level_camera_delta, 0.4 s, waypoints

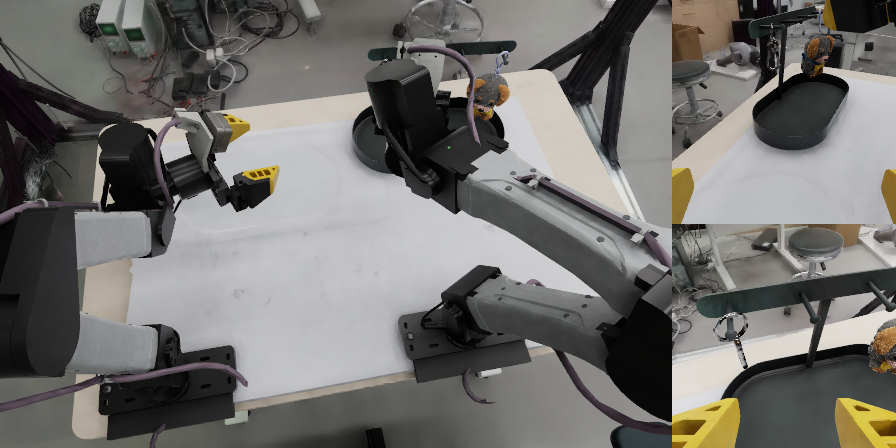R 114 490 464, 14 41 90, 99 -2 -15, 45. L -120 538 399, 84 12 53, 54 -2 -84, 93. Camera 696, 0 89 45, 100 0 0

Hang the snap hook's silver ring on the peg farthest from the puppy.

R501496499502500500501 L500500500500500500501
